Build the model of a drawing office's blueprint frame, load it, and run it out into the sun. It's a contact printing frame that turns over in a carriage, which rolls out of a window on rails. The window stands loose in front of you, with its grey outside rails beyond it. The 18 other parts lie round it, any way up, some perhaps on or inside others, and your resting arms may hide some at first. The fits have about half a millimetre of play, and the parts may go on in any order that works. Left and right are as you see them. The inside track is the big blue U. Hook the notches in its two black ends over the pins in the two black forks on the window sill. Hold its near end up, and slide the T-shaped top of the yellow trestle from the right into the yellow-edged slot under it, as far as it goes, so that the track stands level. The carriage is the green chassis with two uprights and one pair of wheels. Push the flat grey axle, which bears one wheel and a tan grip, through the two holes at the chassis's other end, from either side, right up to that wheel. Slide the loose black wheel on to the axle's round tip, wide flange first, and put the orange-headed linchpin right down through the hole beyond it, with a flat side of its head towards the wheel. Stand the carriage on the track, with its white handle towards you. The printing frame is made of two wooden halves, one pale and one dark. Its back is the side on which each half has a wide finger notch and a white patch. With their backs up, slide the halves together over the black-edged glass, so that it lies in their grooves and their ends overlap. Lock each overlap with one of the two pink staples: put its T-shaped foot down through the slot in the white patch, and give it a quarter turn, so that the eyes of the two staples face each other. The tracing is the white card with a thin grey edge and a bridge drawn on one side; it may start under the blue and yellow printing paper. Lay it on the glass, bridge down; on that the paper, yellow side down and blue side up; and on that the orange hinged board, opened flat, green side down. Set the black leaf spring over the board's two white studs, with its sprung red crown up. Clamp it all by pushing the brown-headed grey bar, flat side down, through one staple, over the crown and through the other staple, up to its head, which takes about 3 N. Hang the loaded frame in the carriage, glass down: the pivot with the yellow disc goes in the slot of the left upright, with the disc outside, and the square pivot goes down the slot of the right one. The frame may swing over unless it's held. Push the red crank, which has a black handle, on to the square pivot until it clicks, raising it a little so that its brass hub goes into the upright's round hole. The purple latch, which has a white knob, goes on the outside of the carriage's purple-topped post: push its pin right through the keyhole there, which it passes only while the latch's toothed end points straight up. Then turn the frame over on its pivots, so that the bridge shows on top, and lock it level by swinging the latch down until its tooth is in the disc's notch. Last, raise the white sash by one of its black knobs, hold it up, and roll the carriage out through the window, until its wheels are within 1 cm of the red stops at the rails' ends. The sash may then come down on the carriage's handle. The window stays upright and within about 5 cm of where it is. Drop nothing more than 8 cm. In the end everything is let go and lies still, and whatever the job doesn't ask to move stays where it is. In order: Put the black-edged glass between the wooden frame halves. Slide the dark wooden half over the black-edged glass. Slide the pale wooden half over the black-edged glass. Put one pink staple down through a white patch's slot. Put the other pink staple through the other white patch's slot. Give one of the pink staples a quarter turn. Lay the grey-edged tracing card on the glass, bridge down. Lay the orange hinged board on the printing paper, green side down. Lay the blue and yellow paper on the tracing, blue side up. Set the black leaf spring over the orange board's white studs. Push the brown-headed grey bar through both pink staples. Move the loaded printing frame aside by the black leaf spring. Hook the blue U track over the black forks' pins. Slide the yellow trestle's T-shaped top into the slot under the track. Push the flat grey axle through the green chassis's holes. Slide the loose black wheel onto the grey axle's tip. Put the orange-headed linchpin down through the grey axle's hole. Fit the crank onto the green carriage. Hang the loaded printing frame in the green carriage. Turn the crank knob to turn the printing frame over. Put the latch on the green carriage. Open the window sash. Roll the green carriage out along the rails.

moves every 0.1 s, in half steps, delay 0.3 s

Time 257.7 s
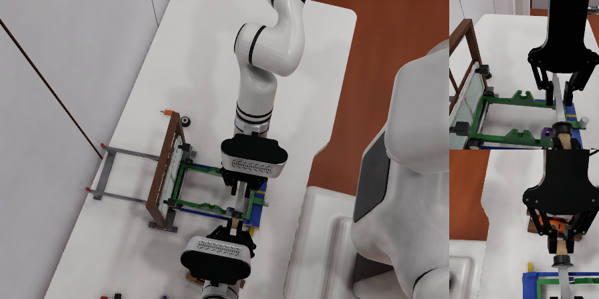C568 R509707310493593464402500520021e535603382 L506707295515565575598500480013e524634193

hold
R503478508
R505456516
R507466522504514500500
R512486527508528499500
R515502521508530500500 L496504474498500498490
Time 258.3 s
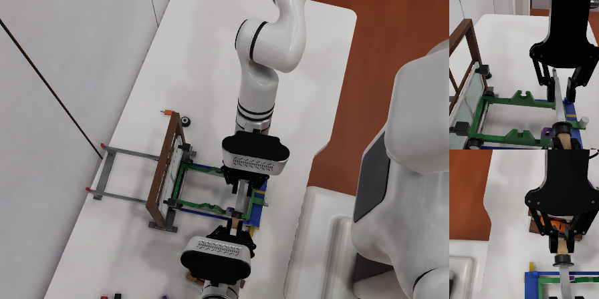C568 R510702311493593463402500520021e536600383 L506707295515565575598500480013e524634193

R511508517508532500500 L493506447498500496490
R515514511508528500500 L490510433496500494490
R517516509510528499500e489512483 L494510434496500494490
R522518505508528497500e485522479 L492508433498500494490e521502489
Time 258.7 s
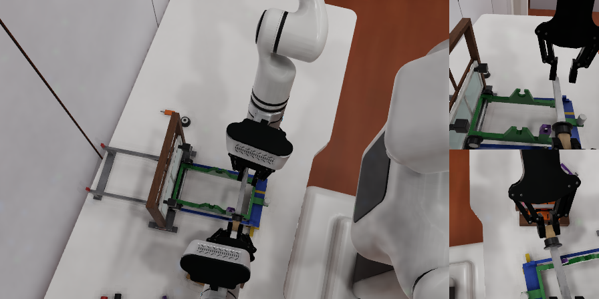C568 R513702316487595471410501544021e536595383 L506708290516565574598499480013e525634192

R522520501508530497500 L492510433498498494490e521506491
R524522500508530495500 L496510438496498494490
R524520496506528494500 L498508438496500494490
R520520493506530494500 L492512441
